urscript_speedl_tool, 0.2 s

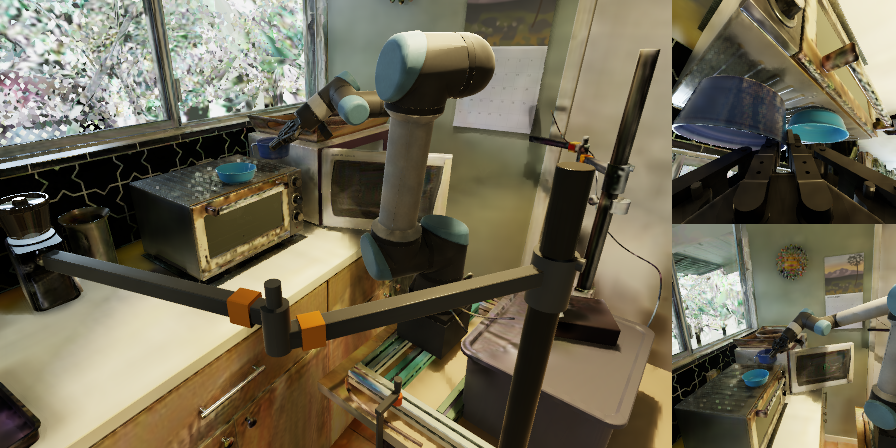R -185 296 1217, -78 62 -8, 19 11 -98, 7. Camera 642, 0 42 91, 100 0 0

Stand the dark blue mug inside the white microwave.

speedl(in_tool([0.000, 0.000, 0.000, 0.00, 0.00, 0.00]), a=5)
rq_move(255)
